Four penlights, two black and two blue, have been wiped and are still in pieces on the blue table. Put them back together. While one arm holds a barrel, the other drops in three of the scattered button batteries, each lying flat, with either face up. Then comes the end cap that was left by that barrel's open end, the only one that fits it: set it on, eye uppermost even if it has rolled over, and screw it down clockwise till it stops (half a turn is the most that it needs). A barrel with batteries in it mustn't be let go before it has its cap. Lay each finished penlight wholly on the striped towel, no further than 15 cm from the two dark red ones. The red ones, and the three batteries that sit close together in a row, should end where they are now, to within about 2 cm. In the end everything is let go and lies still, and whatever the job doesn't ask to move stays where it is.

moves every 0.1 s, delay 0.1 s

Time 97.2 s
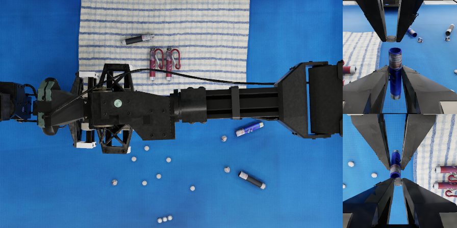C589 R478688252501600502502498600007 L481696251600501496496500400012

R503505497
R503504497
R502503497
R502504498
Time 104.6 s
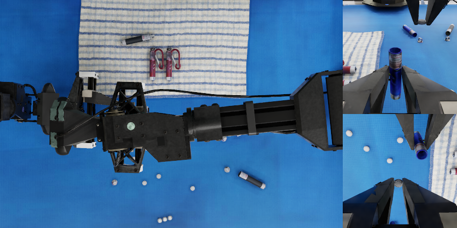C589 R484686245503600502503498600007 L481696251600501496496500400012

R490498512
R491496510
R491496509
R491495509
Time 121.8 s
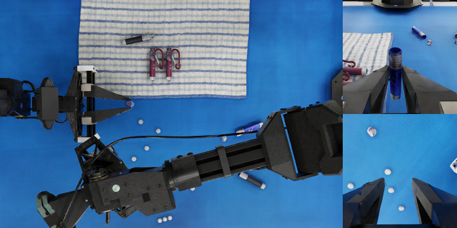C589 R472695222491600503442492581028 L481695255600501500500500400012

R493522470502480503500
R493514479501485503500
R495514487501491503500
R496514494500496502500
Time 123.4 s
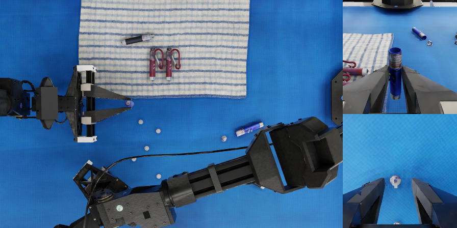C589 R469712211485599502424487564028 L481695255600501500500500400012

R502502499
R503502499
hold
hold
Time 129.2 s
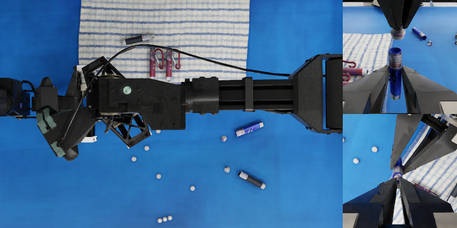C589 R477682254492600496449499586001 L481695255600501500500500400012

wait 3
R501503501
R503505501
R504507502
R504507503
R503505503
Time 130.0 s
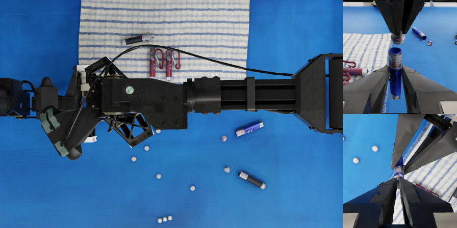C589 R478684254492600496448499586001 L481695255600501500500500400012

R501503502
hold
hold
hold
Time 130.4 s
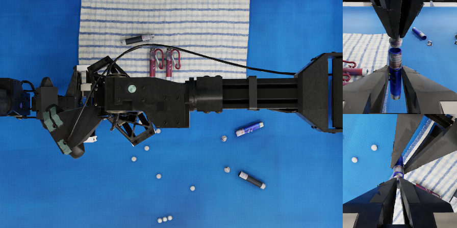C589 R479685254492600496448499586001 L481695255600501500500500400012

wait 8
R500502500
R500503501
R500506501500500499500
R501509501
R502510500500500497500
R502513501500500496500
R502515500500500496500
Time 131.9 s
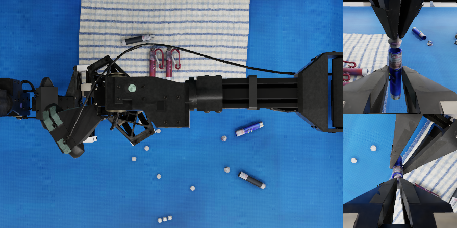C589 R479685254492600496449499586001 L481695255600501500500500400012

R501516500500500497500
R501516501500500497500
R501517500500500497500
R501516500500500497500
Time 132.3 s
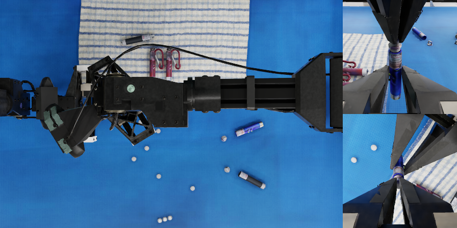C589 R479687254493600496449500586001 L481695255600501500500500400012

R501513499
R502513499500500497500
R502513500
R502513499
R502513499500500497500
R502512499
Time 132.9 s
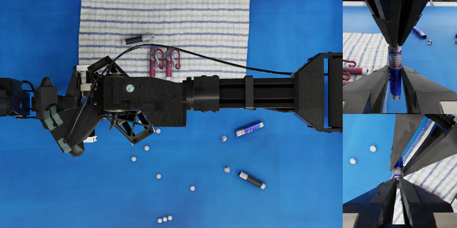C589 R479688254493600496449500586001 L481695255600501500500500400012

R500500500500500500500
R500500500
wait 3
R499503501500504500500
R500506501500508500500
R499508501500515500500
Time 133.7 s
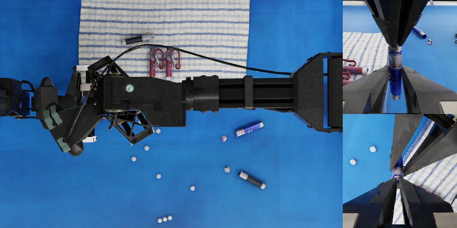C589 R478688254493600496451500587001 L481695255600501500500500400012

R500509501501520500500
R500508502501523499500
R501507501501523499500 L502498501
R501507501500523499500
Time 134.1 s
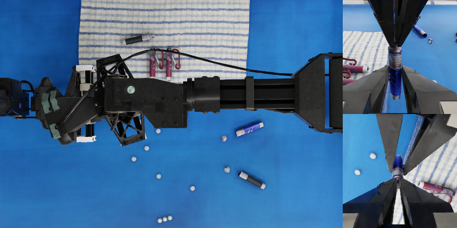C589 R478688255492600498475499597001 L481695255600502500500500400012

R501507500500522499500
R501506501501522499500 L502499500
R501505501501522499500 L501498500
R501504501501523499500
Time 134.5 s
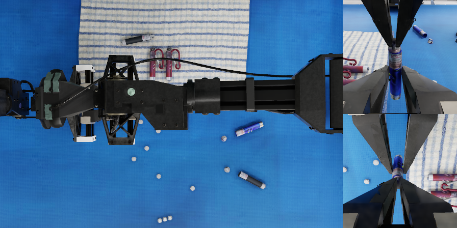C589 R478688255492600501504499600001 L481695255600502500500500400012

R501504501501523500500 L502498500
R500504501501523500500
R501504501501522499500 L501498499
R501504501501522499500
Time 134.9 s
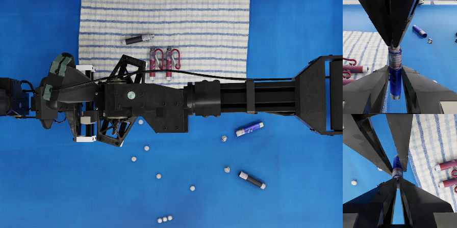C589 R478688255493600503533499594001 L481695255600502500500500400012

R501504501501523499500
R500503501501523500500
R500504501501523499500
R499505500501522499500
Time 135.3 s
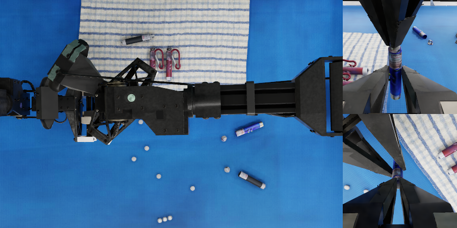C589 R479688256494600506559499580001 L481695255600501500500500400012

R499505501501522499500
R499505500501522500500
R500505500501523500500
R499506500501522499500
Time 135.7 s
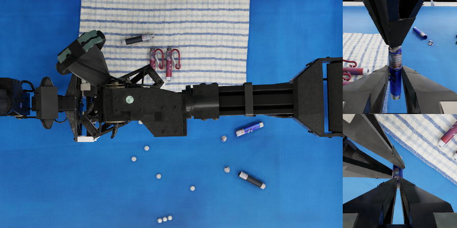C589 R479688256496600507580499560001 L481695255600501500500500400012

R499506500501522499500
R500500500500500500499
R500500500500500500499
hold
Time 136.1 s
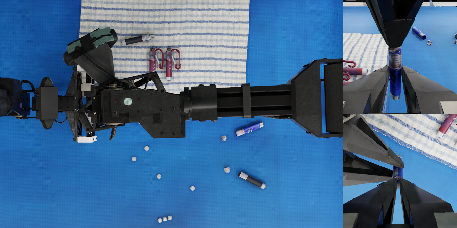C589 R479688256498600507588498547002 L481695255600501500500500400012

R500499501500503500499
hold
hold
R499500501501493500499
R499499500501485500499
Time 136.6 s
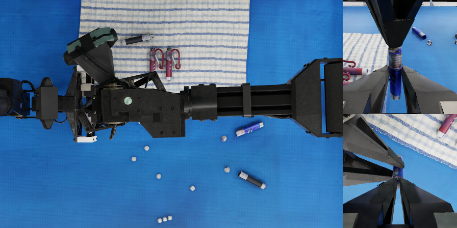C589 R479688256498600507588499547002 L481695255600501500500500400011

R499499500501480500499
R499500500500479500499
R499499500500479501499
R499499499500479501499
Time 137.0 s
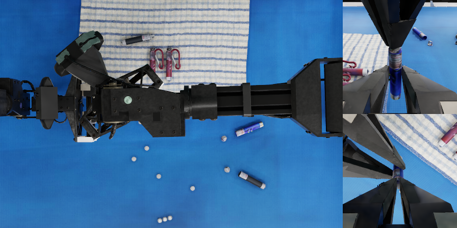C589 R479688256497600506575498566001 L481695255600501500500500400012

R500499500500479500499
R500498499500479500499
R500497499500479500499
R500497499500479500499
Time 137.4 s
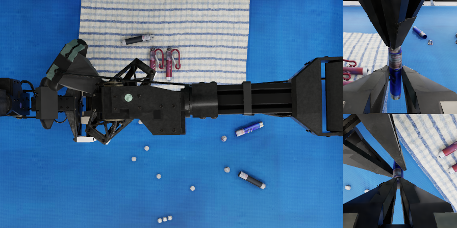C589 R478688255495600505555498584001 L481695255600501500500500400012

R500498499500479500499
R500497499500478500499
R500497499500478501499
R500497499500479500499
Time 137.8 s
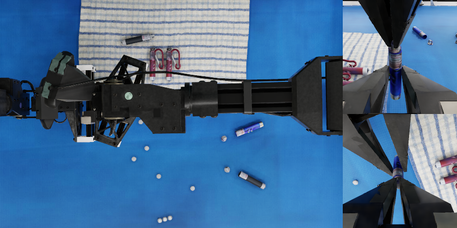C589 R478688255495600503530499595001 L481695255600501500500500400012

R501497499500479500499
R501497499499479500499
R500497499499479500499
R500497499500479500499
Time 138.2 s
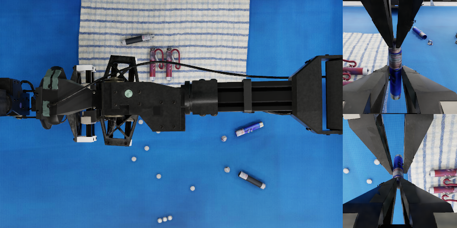C589 R478688255494600501503499600001 L481695255600501500500500400012

R500497498500479500499
R500498498500479500499
R500498500500479500499 L500502501
R501498498499478500499 L500502501
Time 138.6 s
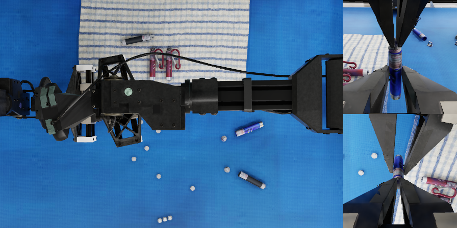C589 R478687255494600499476499597001 L481694255600500500500500400012

R500499499499479500499 L500503500
R500500499499479500499 L500503500
R500500499500487499499 L500503500
R500500499500495499499 L500503500
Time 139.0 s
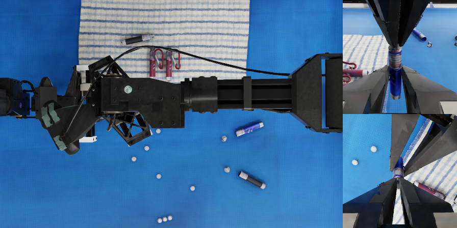C589 R478687254494600497452500588001 L481694255600500500500500400012

L500502500
L500503500
L500503500
L500502500
